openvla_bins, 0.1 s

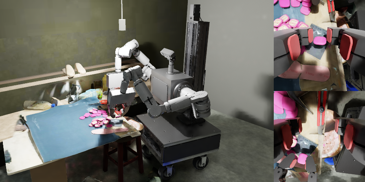R -157 129 1953, -3 95 32, 86 -14 49, 106. L -149 177 1812, -19 61 77, 94 -12 33, 47. Base. Camera 855, 0 -94 -34

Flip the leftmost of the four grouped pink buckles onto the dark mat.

128 128 127 128 128 128 255 128 128 128 135 104 97 112 128 128 128
